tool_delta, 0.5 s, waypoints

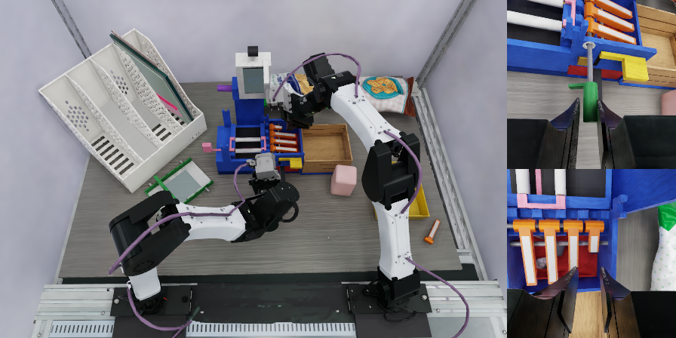R 86 824 615, -64 76 14, -1 -19 98, 22. L 39 855 447, 9 34 94, 96 -27 1, 15. Camera 964, -2 87 49, 100 2 0

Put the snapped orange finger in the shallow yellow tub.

R496504546499500499500 L500500500500500500485
